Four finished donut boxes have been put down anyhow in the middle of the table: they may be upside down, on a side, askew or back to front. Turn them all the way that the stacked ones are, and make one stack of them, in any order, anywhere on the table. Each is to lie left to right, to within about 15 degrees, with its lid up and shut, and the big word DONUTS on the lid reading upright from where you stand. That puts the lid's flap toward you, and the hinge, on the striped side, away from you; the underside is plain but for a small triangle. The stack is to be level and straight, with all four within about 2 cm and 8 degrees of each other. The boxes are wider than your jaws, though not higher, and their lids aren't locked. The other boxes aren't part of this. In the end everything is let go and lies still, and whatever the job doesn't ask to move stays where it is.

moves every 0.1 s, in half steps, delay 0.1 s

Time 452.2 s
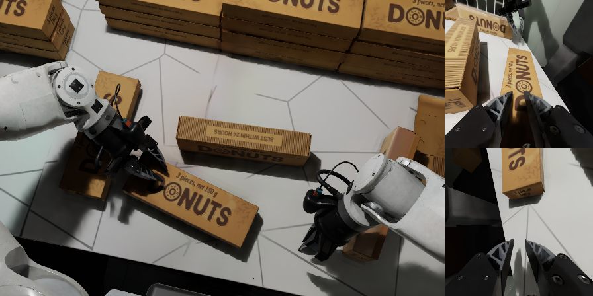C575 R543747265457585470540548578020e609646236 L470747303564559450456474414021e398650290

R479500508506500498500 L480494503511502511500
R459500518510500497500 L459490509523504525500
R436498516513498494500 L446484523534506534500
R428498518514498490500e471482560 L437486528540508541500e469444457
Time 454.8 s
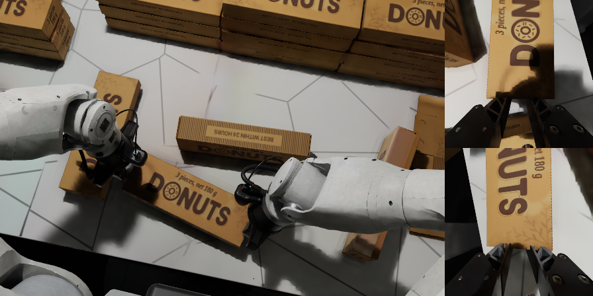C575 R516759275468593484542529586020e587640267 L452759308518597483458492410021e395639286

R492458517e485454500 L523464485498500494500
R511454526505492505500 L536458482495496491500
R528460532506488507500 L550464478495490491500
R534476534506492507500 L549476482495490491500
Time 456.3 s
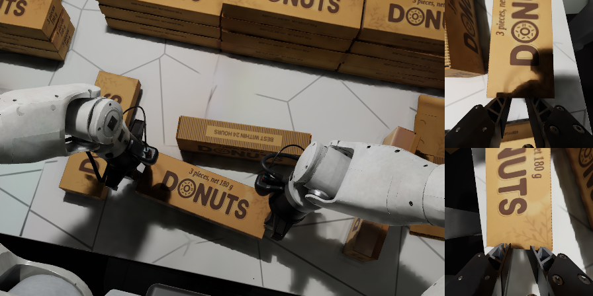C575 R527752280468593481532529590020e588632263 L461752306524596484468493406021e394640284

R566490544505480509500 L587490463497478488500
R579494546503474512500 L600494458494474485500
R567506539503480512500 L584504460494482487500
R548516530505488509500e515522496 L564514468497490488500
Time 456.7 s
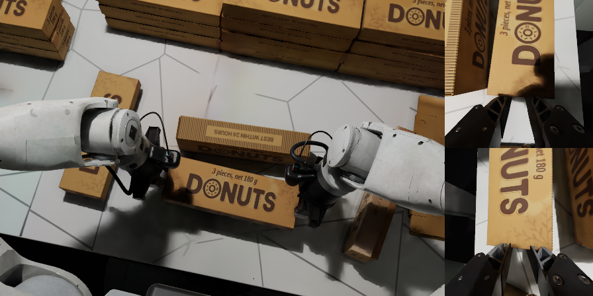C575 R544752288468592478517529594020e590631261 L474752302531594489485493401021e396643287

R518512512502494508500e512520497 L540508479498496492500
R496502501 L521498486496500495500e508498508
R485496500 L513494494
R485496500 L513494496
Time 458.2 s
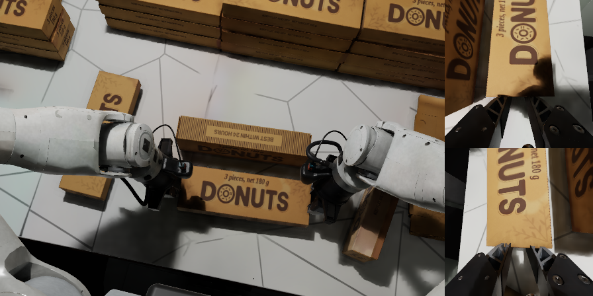C575 R548760288467592477515529595020e592636261 L478759299533594488485493401021e402643292

R512504497 L487504506
R530490504513500503500 L467488515509502493500e472480475
R549478513527500501500 L450474529520502490500e446474449
R532460535547500504500 L461458540537504483500
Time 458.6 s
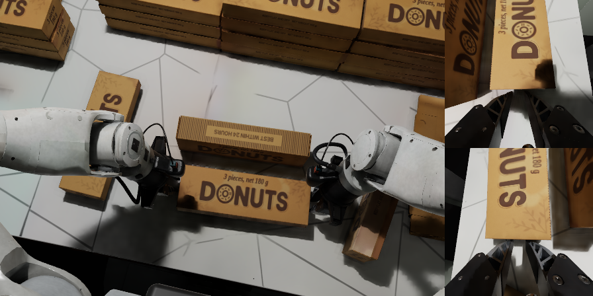C575 R553758289466593485512520597020e595635256 L472757302537593493483500401021e396642286

R513450553562498506500 L480448547548506478500
R498444559568498506500 L493442550555506474500
R494444562568498506500 L496442553557504474500
R491444558566498506500 L500446552559504473500
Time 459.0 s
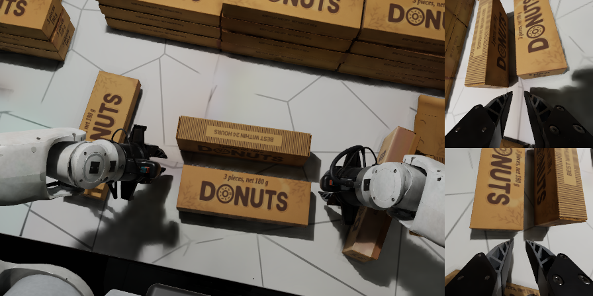C575 R555751299464590522510480597020e603631242 L469748312550584522481535408021e384643271

R493448558568498506500 L503448557561504475500e472530437
R492452552564498505500 L509456556556502476500
R492458546557500505500 L507466554551502482500
R493474535542500503500e516542481 L504488543538500487500
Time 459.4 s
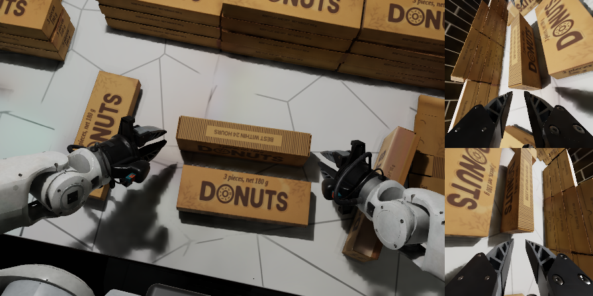C575 R553738314460565565508432573020e609636231 L471736325565554553488577437021e377654256

R496492524530500502500e509538495 L503500532526498491500
R499500513515502502500 L502500520513498494500
R503510497 L498502509
R502504499
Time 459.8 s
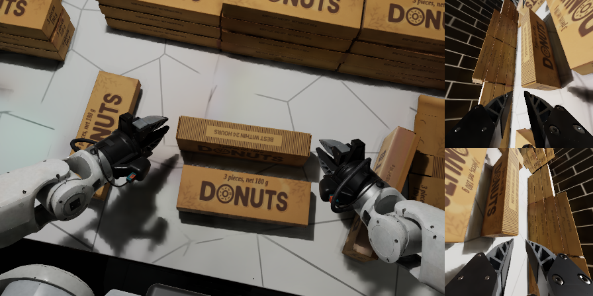C575 R552736317459555573509423563020e610641230 L472736329567544560492584446021e376666249

hold
hold
hold
hold
hold
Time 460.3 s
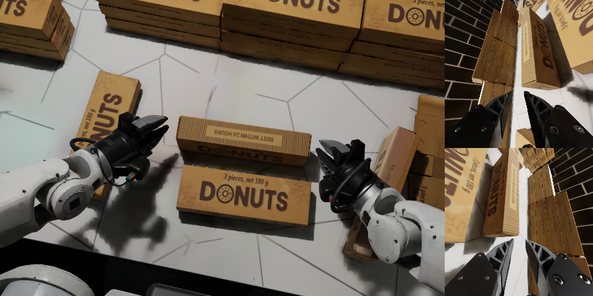C575 R552737317459555573509423563020e610641230 L471736329567545560492584446021e376667249

hold
R496514501 L505514496
R493530504 L509528495
R490546501 L510540497
R491554496 L506546500
R494558493 L504550499
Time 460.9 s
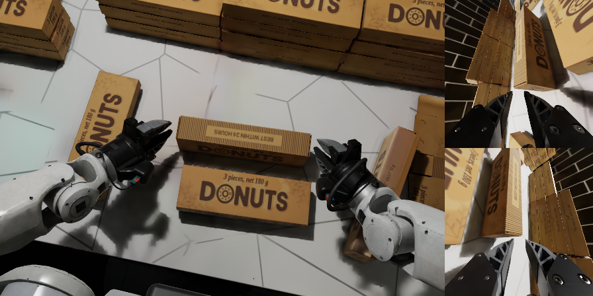C575 R551743318460555574510422562020e609645236 L473744328567545559492584446021e378676245

R494558493 L500550500
R488552493 L506544500
R479546493e476516555 L512538499
R472528495e473504553 L522520496
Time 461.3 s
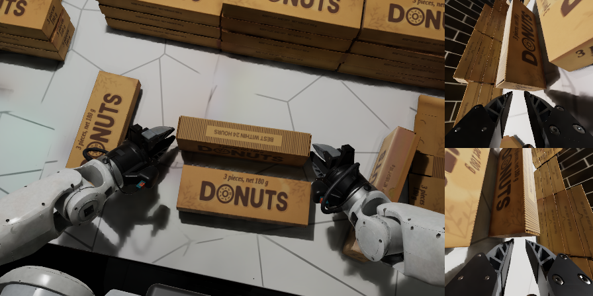C575 R551751318461555574510423563020e607649242 L474752328567545560492584446021e381683242

R464512498 L528506494
R465498499 L528496494
R465496495 L526490491
R471470493495496504500e489464513 L522464490496500499500
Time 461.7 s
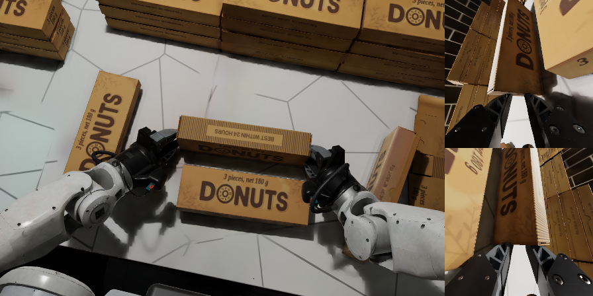C575 R548754319462556574509423563020e604648248 L477754328565546560492584446021e383687242

R475444492489496505500e495438497 L520440488489502499500e486476502
R477414498472496504500 L522414488471502500500e480458516
R480402495456500506500 L522406483455500502500
R484404500456500506500 L524410483455502504500
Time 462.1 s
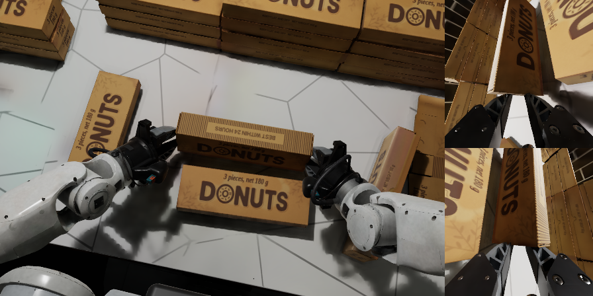C575 R548745315464572559512441580020e602636246 L477744326561562550490568427021e381682245

R483424499460498505500 L522428483457504504500
R485448498468496503500 L515452486465504501500
R489464499476496503500e491478498 L510462491475502501500
R485480500488496503500e499494498 L509480493487502499500
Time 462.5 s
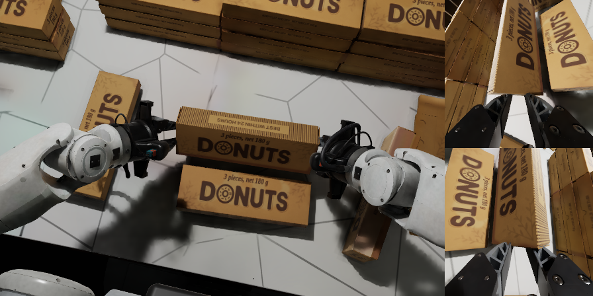C575 R548736314464584540514463592020e600624243 L478736323558575533487548413021e381679251

R488490501 L512488497
R487496497 L512496492
R486496496 L512496492
R486496496 L512494492
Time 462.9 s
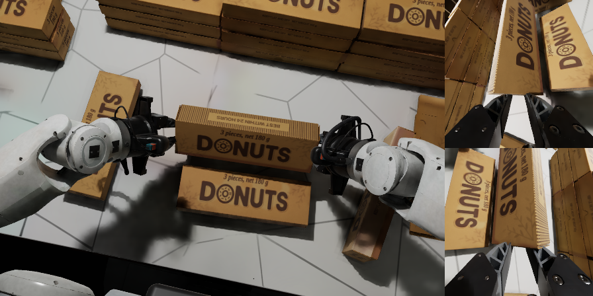C575 R548735314464585537514466593020e600624242 L478735324557576530487545411021e381680253

R486496496 L510494493
R486496496 L510494493
R486496496 L510496491
R482490486487498504500 L513490480485502498500
R478484479472498504500 L517486470473500501500
R480476474459496503500 L517478464459500503500
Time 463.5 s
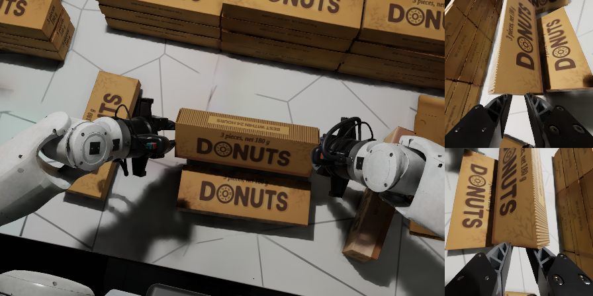C575 R548735311463589528516476596020e598623244 L477735321555580523487535407021e383681255

R484476465449496504500 L516476454447502502500
R485484461447496502500 L516480452445502503500
R486496456444496501500 L515490450445502503500
R485512452440496502500e461530569 L515502448442502502500
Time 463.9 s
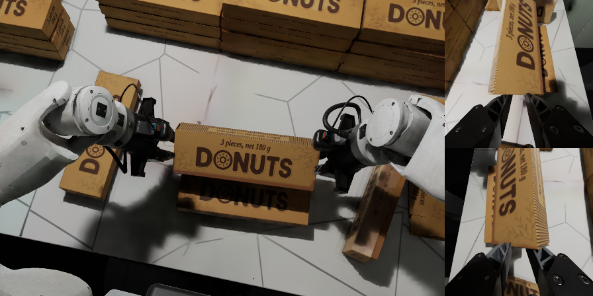C575 R548732303463593496515510598020e593621251 L477734312551586494487501401021e387684263

R483520453440494502500e461548575 L513508451440500502500
R483530453443494503500 L512516453444500501500
R481534455447494502500 L513520457448500500500e525500537
R484538465459496503500 L509524466458498499500e516494529
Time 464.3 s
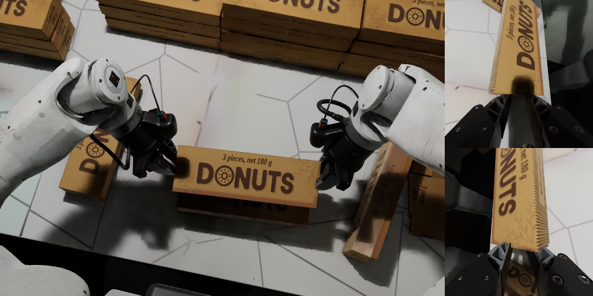C575 R549736293464582455513553584020e585630265 L478738302548576457488457410021e394687271

R486538471468496505500 L504526476469500500500
R486524481483498505500 L508512485483500499500
R488512493495498504500 L509502493495500497500
R487498499 L508494498
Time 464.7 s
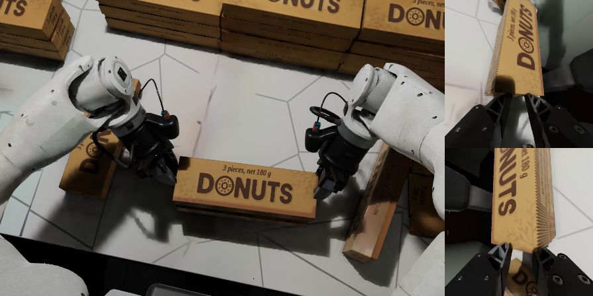C575 R548741290464574444512563576020e580638271 L478742299548571448490445417021e396687274

R487496499 L509494495
R487496499 L509494495
R487496499 L507494496
R487496499 L507492496
R487496499 L509492495
R486508496 L507502496
R486518494 L507512496
R485522492 L507516496
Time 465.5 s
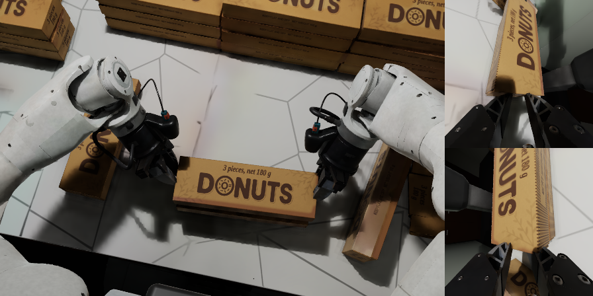C575 R548743289464575444512563577020e580639271 L477743299548571448489446417021e396687274

R486520496499500502500 L509516493e501488512
R489512497e482502511 L507512494e498480515
R487506499e480498512 L503508495
R500502500 L494508500
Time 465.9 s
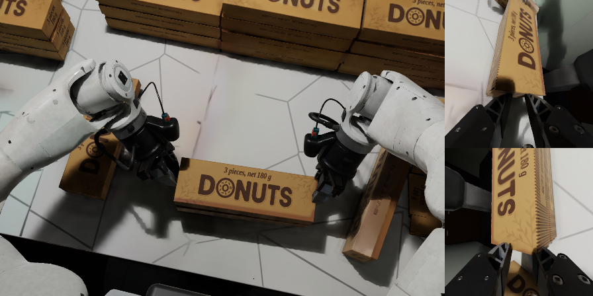C575 R548746288464574443512564576020e579640272 L478745299549570448489446417021e395685275

R513502501 L484508502
R522482498504502501500 L465500508513508496500e476464496
R530466496508504498500 L449494512528516494500e461448486
R515446500516506498500 L453488519546526493500
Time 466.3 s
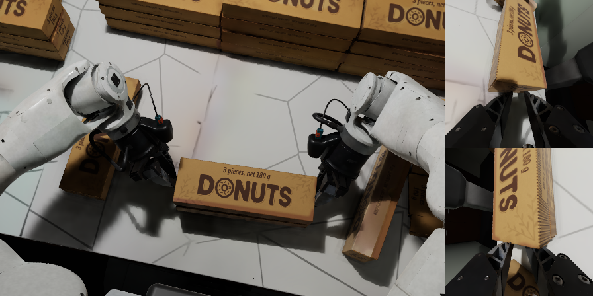C575 R551744288463575446512562577020e581636270 L472746300548573452482454413021e391681273

R497438505518508499500 L464490520556534493500
R481436507519506501500e515428456 L473490516557538490500
R475440509519506501500e511436457 L475492515557538490500
R471446508517504501505 L477494513554540493504
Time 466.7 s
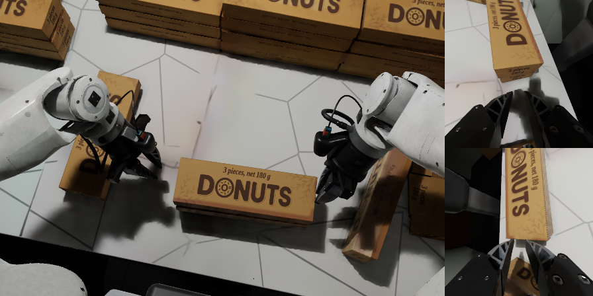C575 R549734289461581456516553583020e584626264 L466745305544585471460489409021e385672268

R465450510517504501505 L477494513552542494500
R458456512516504504505 L477496513552544494505
R454460513516504506500 L474498511550546494500
R452468513514504506500 L474500509548548495500
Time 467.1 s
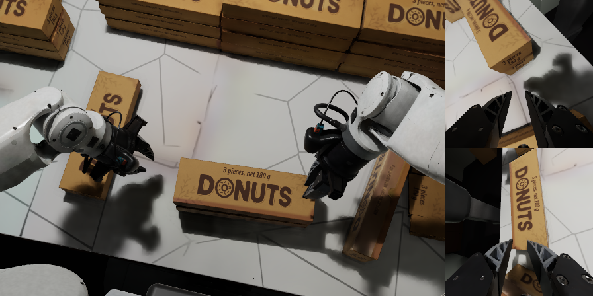C575 R540725291457584468518543588026e585618257 L461744310543590495431529434026e379662260

R448472514512502507500 L474502509547548497500
R442480516512500507500 L472502510545548498500
R438484517512500507500 L472502510545550496500
R434490516512500507505e502510506 L466504512543550498506
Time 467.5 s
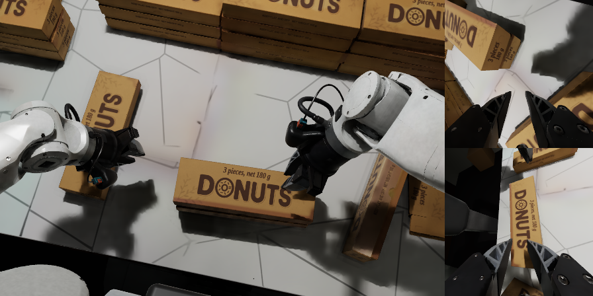C575 R528720295452584476518536592026e585616256 L456743314547588512416548477026e376653254

R430494517512500507505e503514510 L463506510542550501506
R424500517511502509505 L461506515540552501505
R420506520513502509500 L459506516538554502500
R414512520514500506500 L453506519536554502500
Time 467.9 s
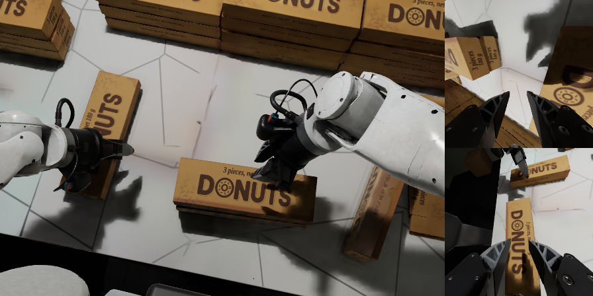C575 R514719301447584487518527595032e584618259 L449743318553583519416548527032e375648251

R410514521514500506500 L452506522534554503500
R405520522517502508505e476530540 L449504525534556503505e503500512
R401524524519502507505e473538543 L449504527532558504505e502510516
R396532523517502508505 L445506526529560508506
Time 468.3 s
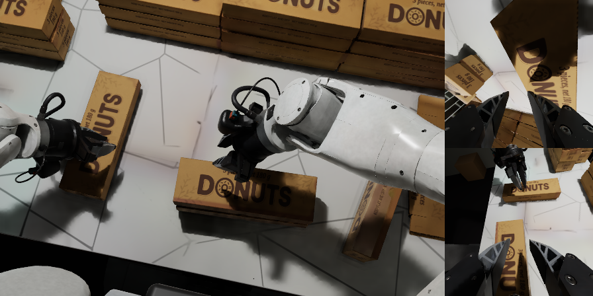C575 R495722308442582500520514597037e578623266 L439744322559579515437533570036e376649252

R394536523514502506500 L445504528529558508500
R393542528514502506500 L446498532530558510500
R392544528516500506500 L445498532528560513500
R392550528514500506500 L447496533527560513500
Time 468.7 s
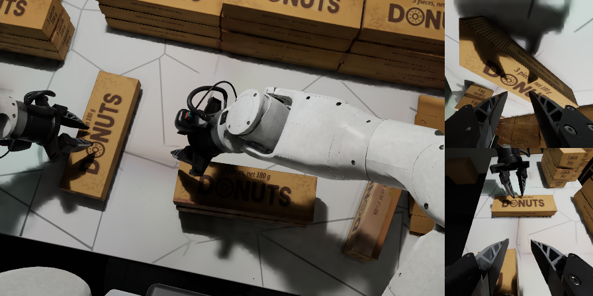C575 R475728316439578513523502597039e568631275 L428745326557582505474512596039e377656256

R389554527512500507500 L447498533527560515500
R397566525510502506506 L451500532523556514505
R402572521509500504506 L454502529519554516505
R430570509507500502500e414544518 L471504523513536511500
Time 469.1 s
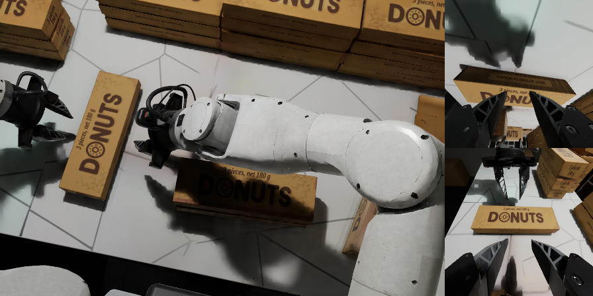C575 R455739324436574521525494597044e554642282 L417747331546589495517496599043e379664260

R456566500e428528510 L486506516509520504500
R482540497 L493506506502508501500
R490514494
R497502497
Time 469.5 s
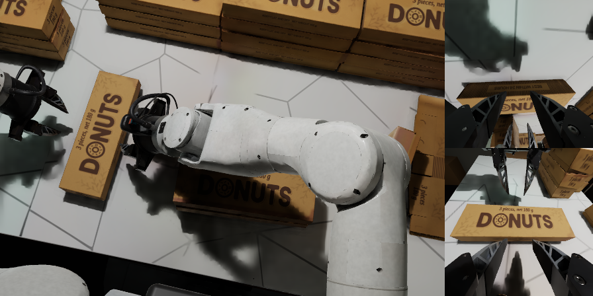C575 R450747324436573522525493596045e544647284 L415748333544589495525493597043e381667263

hold
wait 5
R496512499 L510510497
R494524500501498502500 L517522495
R493540498 L521538492502502499500
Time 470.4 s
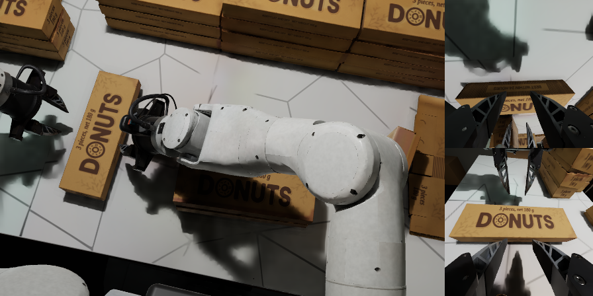C575 R449749324436573522525493597045e543648284 L416748333544590495524493597043e381667263

R495550497e463518500 L516548491
R488546495e454514498 L516544489
R481536497 L518538491
R473516499 L522524490
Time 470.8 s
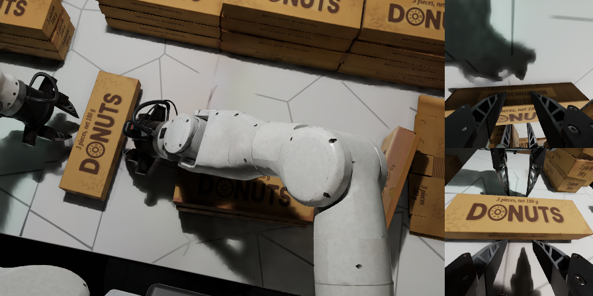C575 R448757325435573522525493597045e537652284 L419756332544590496525492596043e382670264

R473506499 L526512489
R473496499 L528504490e499488504
R473490499e472490495 L526502491e499488504
R478462496e482466497 L526474489
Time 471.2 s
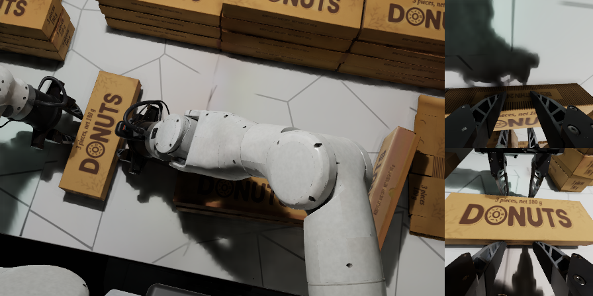C575 R445759325437574522525494596045e534652284 L422758332542591497524492597044e381669264

R482434495 L528446490499506496500
R495406497503504503500 L540420493499510496500
R508392498503510503500 L550406494500512494500
R516408498503510503500 L551420496502514493500
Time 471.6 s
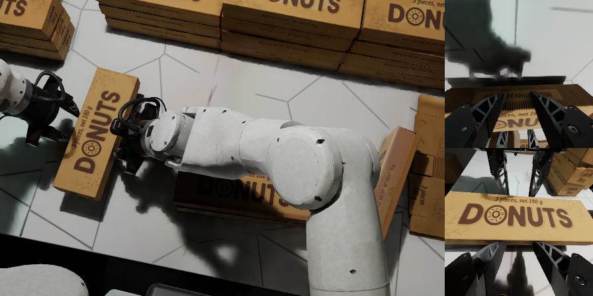C575 R447747323438575523528494596045e535643283 L423746330540592494527494596044e380665263

R520428497503510503500 L547438497502514493500
R510458497503506503500 L536468494500510494500
R499476502 L524486495501506496500
R492486502 L517498495
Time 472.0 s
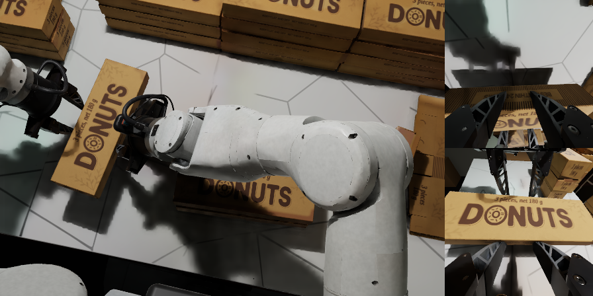C575 R450739322439575527533493594045e540634282 L427738330541591493532493594044e380663263

R490488503 L517498495
R490488503 L515498496
R488488503 L515498494
R488488503 L515498494
R490488503 L515498494
R503468497501508504500 L539482489499510498500
R516448491501516502500 L562464485499518498500
R549434482499528498500 L595450484499532498500
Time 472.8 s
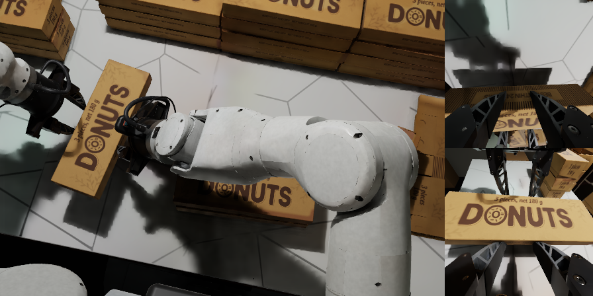C575 R452737321441576528536494593045e542632281 L430736330539592492535493593044e381664264

R573426478501538498500 L617446482502542499500
R585432476501544498500 L634454481504550499500
R585440476499548498500e569462471 L635462479502554499500
R583454477497550497500e560478477 L636476473502556501500
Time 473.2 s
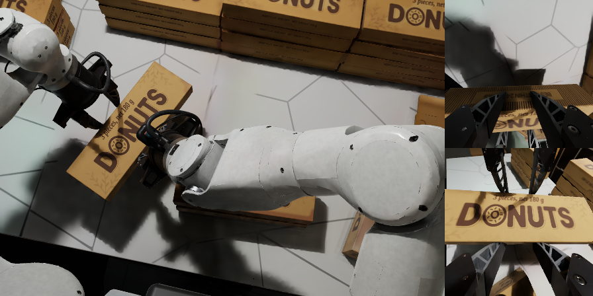C575 R471728312458580542564493577045e553622276 L452727328532593483563493577044e389668276

R579462478497552497500 L633482469503556503500
R577470477498554499500 L631490464502558501500
R572472476498554499500 L627494458501558502500
R569478472495552497500 L623500449498556501500
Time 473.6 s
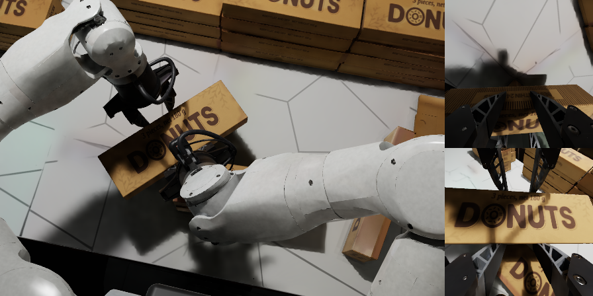C575 R487725304477585548585494552045e560619273 L474724325523595478585492552044e401664290

R567482471493552496500 L621502441496556501500
R561486466487552497500 L615506429492556500500e602478553
R558490463485552498500e546538502 L609508422492556500500
R552496465482550501500e559556504 L598512419487550499500
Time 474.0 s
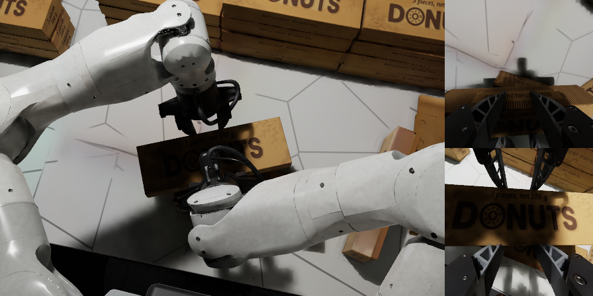C575 R503725292502591541599491514045e566621272 L499724316511595472599493513044e422660303

R548504464478548504500 L590516413484548500500
R536510473485536504500 L568518429485536500500e585484516
R525514485490526503500e535544499 L548520447488526501500e567482508
R511506501499514502500e525536501 L521512465490514501500
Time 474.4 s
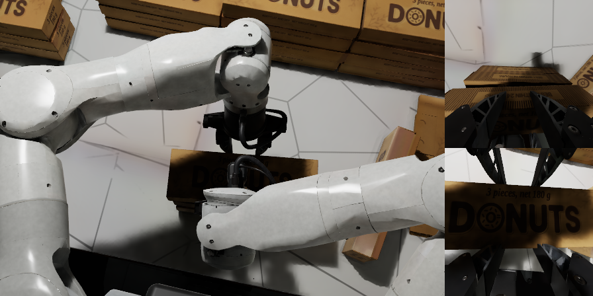C575 R511728282510596525599492490045e573629272 L513728307503594465599493489044e437658307

R501500512503506503500 L508506475494508502500
R499494519 L501502481494504500500
R499494517 L502502479494504500500
R499494517 L500502479494502500500
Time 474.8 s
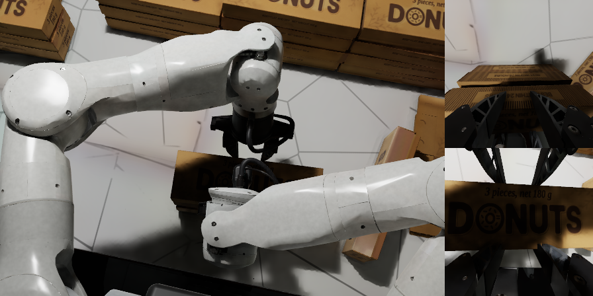C575 R512729282510597524599493488045e575632273 L514728306501593464599494487044e441657307

R499494517 L500502479494502500500
R499492517 L500502479494502500500
R499492517 L502502479494502500500
R498502515 L502512477494504500500
R498512515504504501500 L501522475494506500500
R498518515 L501528475494506502500e513486501
R499516517 L500528477494504502500e513476503
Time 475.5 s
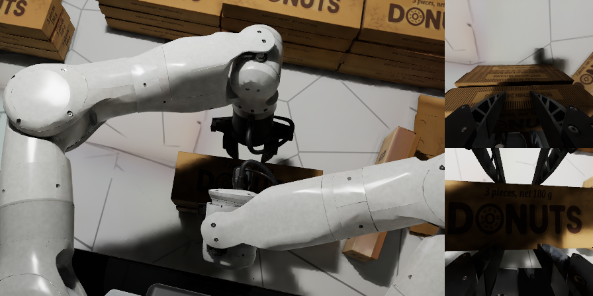C575 R512731281510597523599493487045e575633273 L514730305502593464599493486044e441657307

R497508518506502500500 L498518484
R497504518506502500500 L498510486
R497504505 L499508498
R496506493 L501506510e521470500
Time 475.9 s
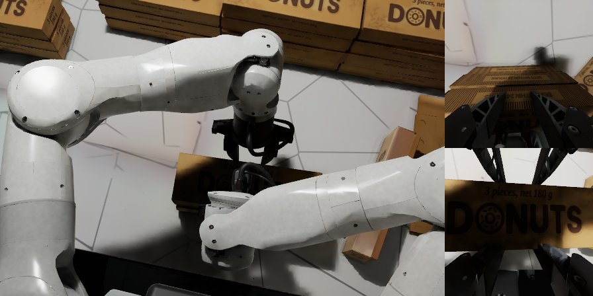C575 R511733281511596525599493485045e574635274 L515732306501593463599493485044e443653307

R503488474490486503500 L503500524492484502500e521462500
R513468463476472505500 L500490546493466506500
R527448484472462510500 L496486545490448509500
R538442502470454511500 L495488528485436513500
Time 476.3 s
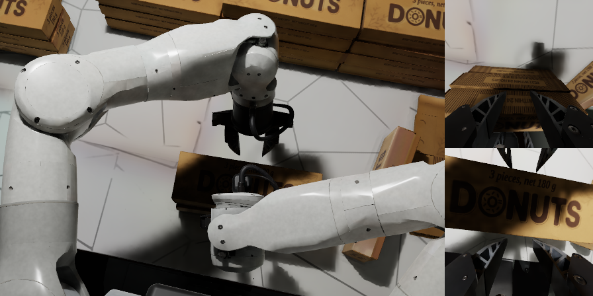C575 R513730275506599514600494502045e579634270 L515731311505591458600495502044e445650307

R546444514474452511505 L493488521481432514500e481486499
R545448521480452512505 L492490517479434514500e479482498
R549454520488450510506 L489490520480434516496
R549460520494448510500e538482444 L492490515479434514500
